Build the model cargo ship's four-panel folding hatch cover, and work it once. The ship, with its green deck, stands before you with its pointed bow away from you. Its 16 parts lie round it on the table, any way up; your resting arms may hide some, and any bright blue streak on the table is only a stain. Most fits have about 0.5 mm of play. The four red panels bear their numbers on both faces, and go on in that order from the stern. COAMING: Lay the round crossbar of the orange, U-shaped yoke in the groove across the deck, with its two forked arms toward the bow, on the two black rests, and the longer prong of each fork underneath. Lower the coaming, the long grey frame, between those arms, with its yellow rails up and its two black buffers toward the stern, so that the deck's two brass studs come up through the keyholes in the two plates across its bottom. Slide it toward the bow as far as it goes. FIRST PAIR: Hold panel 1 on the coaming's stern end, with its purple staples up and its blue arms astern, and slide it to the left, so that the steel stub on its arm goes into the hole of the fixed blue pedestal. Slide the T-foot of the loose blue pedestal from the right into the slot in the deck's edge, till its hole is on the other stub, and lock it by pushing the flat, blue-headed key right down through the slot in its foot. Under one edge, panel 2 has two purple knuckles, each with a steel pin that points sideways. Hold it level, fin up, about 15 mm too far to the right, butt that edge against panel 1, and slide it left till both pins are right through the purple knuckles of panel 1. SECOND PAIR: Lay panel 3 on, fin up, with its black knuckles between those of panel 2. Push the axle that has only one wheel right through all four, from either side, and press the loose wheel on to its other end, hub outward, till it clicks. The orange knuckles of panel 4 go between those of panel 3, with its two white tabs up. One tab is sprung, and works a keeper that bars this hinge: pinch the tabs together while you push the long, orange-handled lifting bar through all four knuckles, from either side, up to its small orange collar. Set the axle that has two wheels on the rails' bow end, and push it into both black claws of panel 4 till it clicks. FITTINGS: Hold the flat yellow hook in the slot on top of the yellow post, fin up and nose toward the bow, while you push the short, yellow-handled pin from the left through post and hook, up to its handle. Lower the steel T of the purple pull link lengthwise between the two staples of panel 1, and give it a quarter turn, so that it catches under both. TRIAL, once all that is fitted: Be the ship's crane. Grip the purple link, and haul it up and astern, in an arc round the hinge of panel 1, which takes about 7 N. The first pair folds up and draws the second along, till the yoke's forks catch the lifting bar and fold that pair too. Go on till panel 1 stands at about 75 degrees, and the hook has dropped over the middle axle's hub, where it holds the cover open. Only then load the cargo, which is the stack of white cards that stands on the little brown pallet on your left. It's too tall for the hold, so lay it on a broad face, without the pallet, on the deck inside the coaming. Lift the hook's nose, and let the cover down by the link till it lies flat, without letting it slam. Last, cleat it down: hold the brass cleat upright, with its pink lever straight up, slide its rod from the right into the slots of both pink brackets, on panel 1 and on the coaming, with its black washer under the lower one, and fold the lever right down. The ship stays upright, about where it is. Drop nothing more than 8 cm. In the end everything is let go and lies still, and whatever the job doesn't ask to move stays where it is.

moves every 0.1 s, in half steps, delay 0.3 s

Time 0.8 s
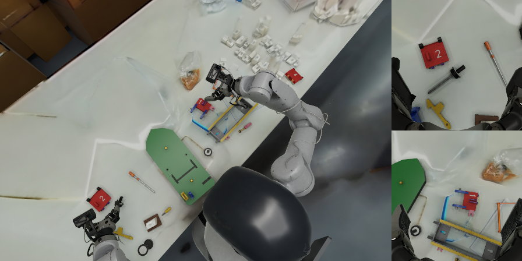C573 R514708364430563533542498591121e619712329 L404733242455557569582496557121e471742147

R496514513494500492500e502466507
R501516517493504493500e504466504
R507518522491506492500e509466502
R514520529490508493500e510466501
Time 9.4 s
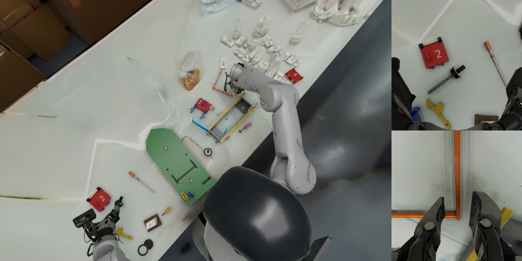C573 R561794405510598518590499457032e578679338 L404733242455557569582496557121e471742147

hold
hold
hold
R499500499499498501468
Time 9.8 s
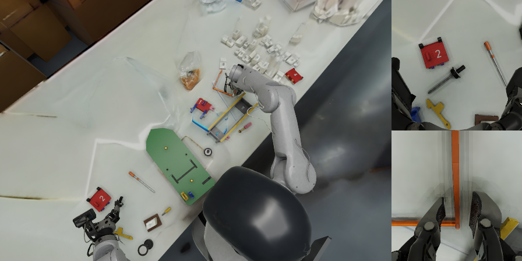C573 R562797405510598518590499457032e577682339 L404733242455557569582496557121e471742147

R499500499499498501468
R501500501500500500481
R504500501501500499495
R504500501500500500495
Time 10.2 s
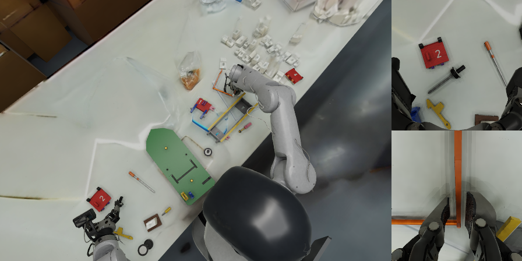C573 R561797405509598517590499457013e577682339 L404733242455557569582496557121e471742147

R503500500500500500495
hold
hold
hold
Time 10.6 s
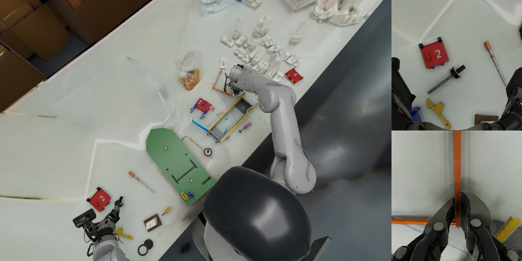C573 R561797405509598517590499457006e577682339 L404733242455557569582496557121e471742147

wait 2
R503484500
R503466500
R490450488497496506495
R478444474496490510495
R453450438491480524495
R434460410486470536495
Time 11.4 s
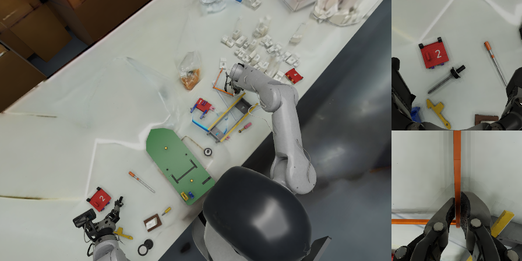C573 R561793404508598517591500458006e579678338 L404733242455557569582496557121e471742147

R426464391483468539495
R424462393483468539495
R423460392483466542495
R426462391485466540495
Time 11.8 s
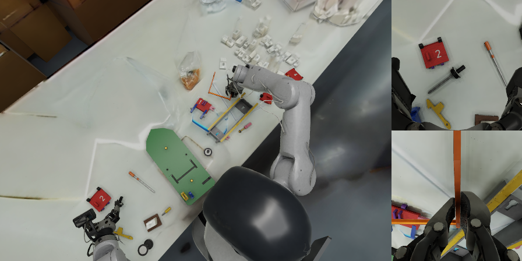C573 R551784391488599510595514474006e588667335 L404733242455557569582496557121e471742147

R427464390483466539495
R426464391483466539495
R424464393485466540495
R424464390485466540495
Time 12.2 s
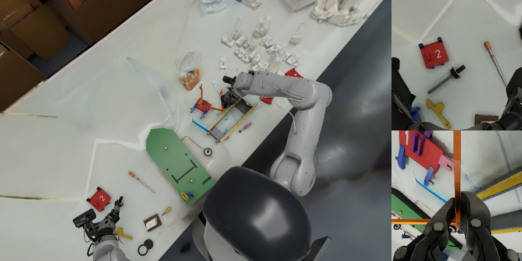C573 R535776368460591492592540495006e599662333 L404733242455557569582496557121e471742147

R426464389483464539495
R426466389483464539495
R427466390483464539495
R429468389483464539495
